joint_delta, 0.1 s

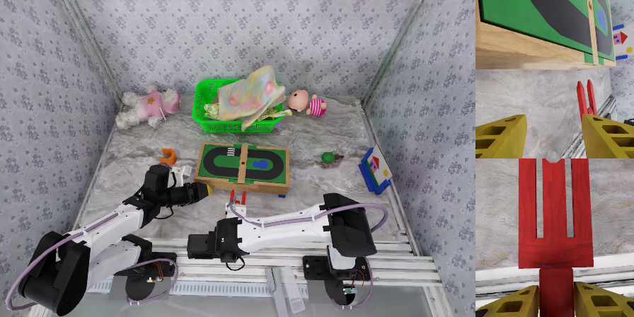R joints 91 102 75 -63 27 95, 74 18 87, 47 -1 -88, -8 -100 -3, 22. L joints -22 58 15 5 40 -43, 211 113 91, 36 -80 -47, -14 -55 82, 40. Camera -171 -8 869, 56 2 -83, 3 -100 -1

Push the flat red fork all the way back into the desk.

R501506497487520502478 L500500500500500500499
